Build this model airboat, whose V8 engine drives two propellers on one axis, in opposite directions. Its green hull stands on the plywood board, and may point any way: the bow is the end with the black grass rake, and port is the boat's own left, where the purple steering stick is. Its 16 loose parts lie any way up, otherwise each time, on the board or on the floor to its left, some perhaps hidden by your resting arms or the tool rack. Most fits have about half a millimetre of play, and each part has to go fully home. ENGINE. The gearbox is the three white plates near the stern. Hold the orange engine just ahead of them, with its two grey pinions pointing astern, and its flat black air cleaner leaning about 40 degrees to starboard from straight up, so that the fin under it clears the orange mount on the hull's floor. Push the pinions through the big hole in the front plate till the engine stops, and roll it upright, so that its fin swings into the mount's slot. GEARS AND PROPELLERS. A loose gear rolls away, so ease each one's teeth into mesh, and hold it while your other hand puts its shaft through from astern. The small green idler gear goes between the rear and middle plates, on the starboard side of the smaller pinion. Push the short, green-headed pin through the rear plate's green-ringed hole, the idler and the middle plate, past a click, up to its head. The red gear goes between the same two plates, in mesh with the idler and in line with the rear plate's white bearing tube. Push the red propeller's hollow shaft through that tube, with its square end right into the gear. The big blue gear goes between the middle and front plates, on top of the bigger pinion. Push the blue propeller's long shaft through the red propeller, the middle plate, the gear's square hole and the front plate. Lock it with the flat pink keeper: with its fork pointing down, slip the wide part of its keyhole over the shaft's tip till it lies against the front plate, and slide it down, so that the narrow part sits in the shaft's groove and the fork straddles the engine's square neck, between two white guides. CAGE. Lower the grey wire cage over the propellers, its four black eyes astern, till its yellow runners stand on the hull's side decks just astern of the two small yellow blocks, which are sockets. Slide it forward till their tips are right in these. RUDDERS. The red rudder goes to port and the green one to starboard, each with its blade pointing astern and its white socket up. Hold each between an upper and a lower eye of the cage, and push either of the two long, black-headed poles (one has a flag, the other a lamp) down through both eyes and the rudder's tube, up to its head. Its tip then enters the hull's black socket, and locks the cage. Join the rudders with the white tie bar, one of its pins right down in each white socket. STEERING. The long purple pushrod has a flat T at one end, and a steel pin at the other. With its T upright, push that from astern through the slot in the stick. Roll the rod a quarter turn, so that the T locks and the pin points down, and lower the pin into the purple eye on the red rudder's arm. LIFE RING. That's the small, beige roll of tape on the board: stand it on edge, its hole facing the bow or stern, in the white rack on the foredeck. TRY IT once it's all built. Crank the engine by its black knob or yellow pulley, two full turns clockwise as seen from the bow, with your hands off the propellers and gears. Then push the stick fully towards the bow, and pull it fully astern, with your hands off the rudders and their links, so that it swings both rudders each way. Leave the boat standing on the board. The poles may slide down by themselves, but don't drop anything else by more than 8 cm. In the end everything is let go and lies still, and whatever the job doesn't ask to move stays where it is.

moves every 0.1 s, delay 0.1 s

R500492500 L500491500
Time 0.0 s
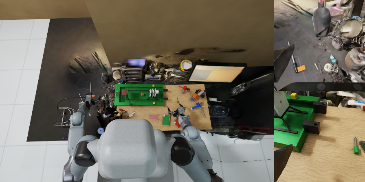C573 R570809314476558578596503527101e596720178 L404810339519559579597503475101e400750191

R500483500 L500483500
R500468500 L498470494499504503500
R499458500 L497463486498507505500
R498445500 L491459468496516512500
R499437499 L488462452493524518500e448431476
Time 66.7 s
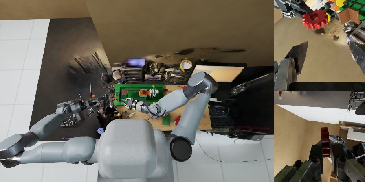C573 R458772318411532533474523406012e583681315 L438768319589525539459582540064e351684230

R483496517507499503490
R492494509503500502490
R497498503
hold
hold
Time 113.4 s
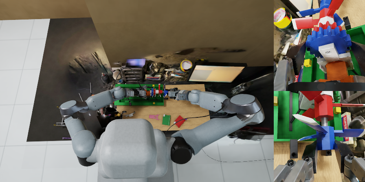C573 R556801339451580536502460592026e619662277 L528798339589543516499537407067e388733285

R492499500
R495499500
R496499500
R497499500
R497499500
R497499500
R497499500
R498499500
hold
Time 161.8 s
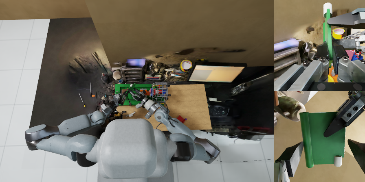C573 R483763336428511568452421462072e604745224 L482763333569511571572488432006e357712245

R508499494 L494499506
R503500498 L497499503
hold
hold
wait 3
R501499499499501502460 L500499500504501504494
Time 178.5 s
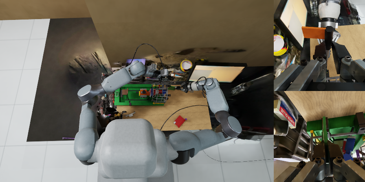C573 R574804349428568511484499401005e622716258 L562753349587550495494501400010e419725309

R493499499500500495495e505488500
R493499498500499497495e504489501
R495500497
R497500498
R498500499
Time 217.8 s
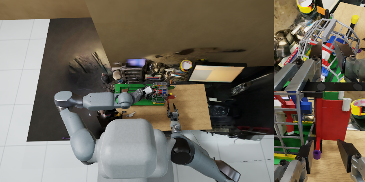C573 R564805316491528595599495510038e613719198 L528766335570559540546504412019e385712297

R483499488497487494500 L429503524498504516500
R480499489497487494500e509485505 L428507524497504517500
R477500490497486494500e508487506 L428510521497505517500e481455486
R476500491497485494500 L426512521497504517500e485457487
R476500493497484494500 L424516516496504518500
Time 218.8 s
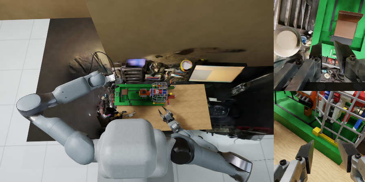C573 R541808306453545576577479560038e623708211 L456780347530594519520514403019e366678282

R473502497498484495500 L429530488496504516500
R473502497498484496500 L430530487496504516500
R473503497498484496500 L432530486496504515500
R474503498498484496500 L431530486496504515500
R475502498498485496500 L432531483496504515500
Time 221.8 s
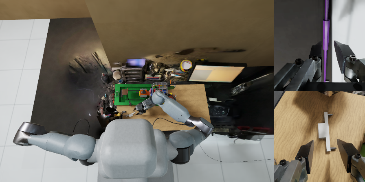C573 R489818297441576474462502592038e600747258 L367855242478597507497506400019e354697251

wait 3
R495507497 L498506501499500501500
R490513494 L496512502497500501500
R485519491 L494521504
R483523490500500500500 L491528503499501501500
R487518492 L492523501
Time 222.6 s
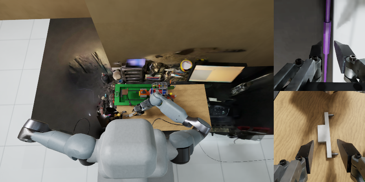C573 R485824295441577475462501592038e597749258 L366861242477597504497503400019e356702255

R492511494 L493515501
R497505499 L496507500
R498502499 L499502500
hold
hold
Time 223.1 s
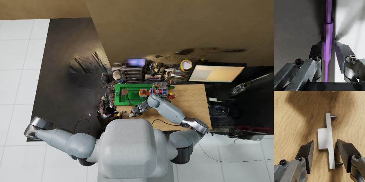C573 R482828294441577475462501592038e594751258 L364866243476597504496503400019e358707258

R500500499500500500470 L500501500500500500480
R500500499500500500470 L500501500500500500480
R500500499500500500480 L500500500500500500489
R500500499500500500488 L500500500500500500489
R500500499500500500487 L500500501500500500489
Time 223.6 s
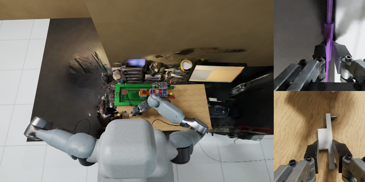C573 R482828294441577475462501592022e594751258 L364866243476597504496503400011e358707258

R500500499500500500487
hold
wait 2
R503496502 L499492500
R505491503 L497484499
R509482505 L494475504
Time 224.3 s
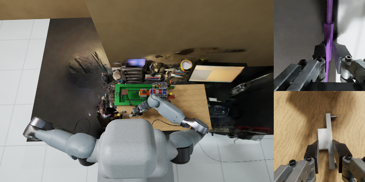C573 R483828293441577474462502592022e596751257 L364864243476597504495503400011e357705257

R513475507500502501490 L492470512
R522471506497504503490 L486468534501500500490
R529469501495506504490 L481468549501501499490
R536469500494508504490 L481468562503503499490
R538468498492508505490 L482468566504504500490
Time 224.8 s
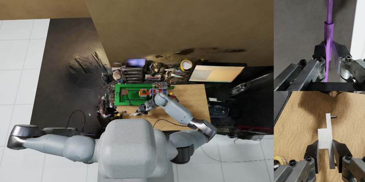C573 R494815293437573474468506595022e605743253 L356849257477597504493502400011e352689245

R541468499491510506490 L491465566504506499490
R542469500490512507490 L497462566505508498490e500495464
R543471500488514508490 L505459566506509497490
R543471500486515508490 L508458564506511497490
R545474501484517508490 L512458563506512497490
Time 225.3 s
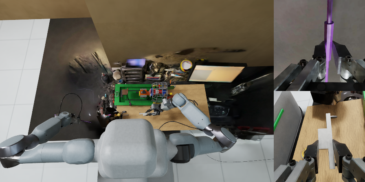C573 R514798291422557475486523596022e620725241 L354831289481597513478508403011e351684230

R543475502483519510490 L513457562507512497490
R541479502482519510490 L517456561507513497490
R539481502481519509490 L520455559507514497490
R538482504481519509490 L528456556507516497490
R538483504482519509490 L533456552508517497490
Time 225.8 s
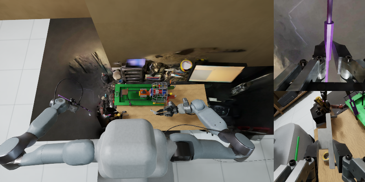C573 R534784291406533489510554584022e628705233 L363809319492596526456520413011e352685228

R536485507482519510490 L542458546508518496490
R536486508482518510490 L547459542508518496490
R535489513482519510490 L553461536508519496490
R535490516482519510490 L556462532508520496490
R533492519481518510490 L559463528508520496490
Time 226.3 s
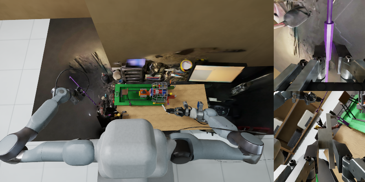C573 R551774297402513516520581555022e631692234 L386789340510592539432535435011e351684233

R532494521481518509490 L559464528509519496490
R531495525482519510490 L561465525509520496490
R530497525482518510490 L562467523508522496490e501504523
R529498530482518510490 L565471518509524495490e502507522
R528498533482518510490 L570476513511527494490
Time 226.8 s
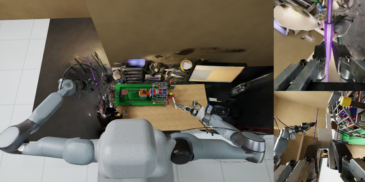C573 R567771310411504546514597518022e631688235 L417771353533583544417548471011e352683243

R521501539484516510490 L571485502511529494490
R514505543485514509490 L571490495511530494490
R506504543492510506490 L570499486511531493490
R497503537498505502490 L569505481512532493490
R496506533500503501490 L563510477511531494490
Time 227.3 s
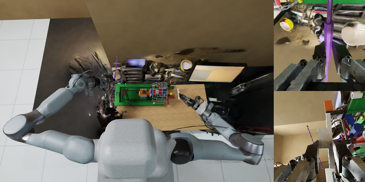C573 R575774329424507564501599490022e630693232 L455764352565568534424557531011e355685257

R496506530500502502490 L559510477510529494490e513516535
R499509522 L546509482508522495490e512515530
R501511514 L537506487506517496490
R502512507e497511505 L526504491504513498490
R502510504e499504508 L519504493503510498490
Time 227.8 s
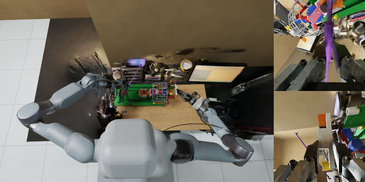C573 R573779338425506566499599489022e627708228 L480767343581558512451554568011e361690272

R502505502 L509504497502504499490
R502501503 L502503498
R502499503 L500501498
R501499502
R501499502
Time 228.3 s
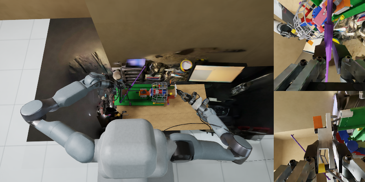C573 R573782339425506566499599489022e627709230 L484768342582557509456553572011e362691276

R501499502
R501499502
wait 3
R500502500
R500504500
R500506500
R500506500e500500507
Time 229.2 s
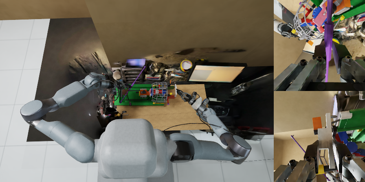C573 R573782339425506566499599490022e627711231 L484768341582557509456553572011e362691276

R500506499e501497509
R501505497
R501503496501499499490
R501502495
R501503497503500500490
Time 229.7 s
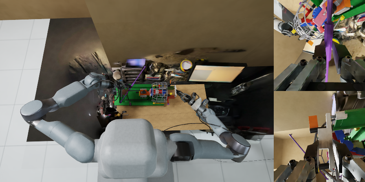C573 R573784338425505565499600491022e626711233 L484768341582557509456553572011e362691276

R500504498505500500490
R501505499505500500490e497509505
R502504500505500500490e498507506
R501506499503500499490
R500507500
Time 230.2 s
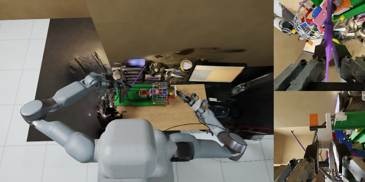C573 R573786337424500565499600499022e625715234 L484768341582557509456553572011e362691276

R500504500
R500502500
R500502500
R500503500
R500502500e501498505
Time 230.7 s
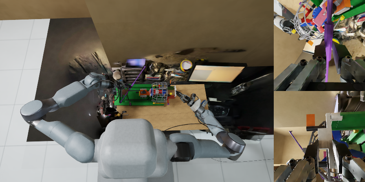C573 R573787337425500566499600499022e625716234 L484768341582557509456553572011e362691276

Re501497505
R500502498
R500501499
hold
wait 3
R500501499500500500514
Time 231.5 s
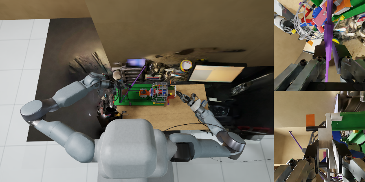C573 R573788338425500566499600499022e625716235 L484768341582557509456553572011e362691276

R499501499500500500510
R499500500500500500507
R500499500
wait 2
R507499495
R514498489
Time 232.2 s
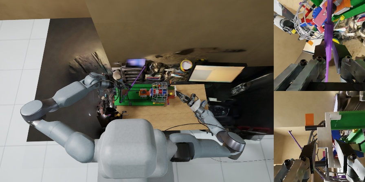C573 R573788337425500566499600499031e625715235 L484768341582557509456553572011e362691276

R520490485507497492500
R521482483514495484500
R513473489521492479500
R500470492525489477500
R489470497528487478500
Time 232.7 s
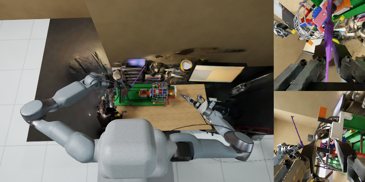C573 R580780330419505559523594524031e629704235 L484768341582557509456553572011e362691276

R482473499528486479500
R477475502529487480500
R474476503529486480500
R469479502529485481500
R466479503530485481500
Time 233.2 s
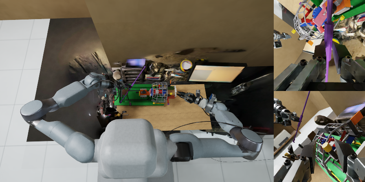C573 R570769328410514541542554573031e631693238 L484768341582557509456553572011e362691276

R459484502530485483500
R454486502530483484500
R450490501530483485500
R449491503531483486500
R448494500531482487500e496533497
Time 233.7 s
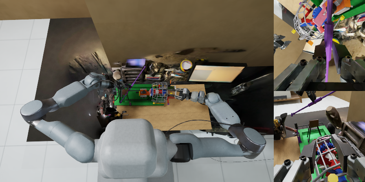C573 R549766329408529525524493597031e630692239 L484768341582557509456553572011e362691276

R448494501531481488500e493541498
R449496500531481490500
R448497500532481490500
R449498499531481491500
R448497498531480492500
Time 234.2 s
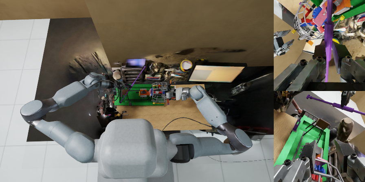C573 R524769328410542512483441579031e626712241 L484768341582557509456553572011e362691276

R449499498531480492500e475550514
R448499496530480493500e472548517
R448498497529480495500
R447499495528479495500
R450500495524482495500
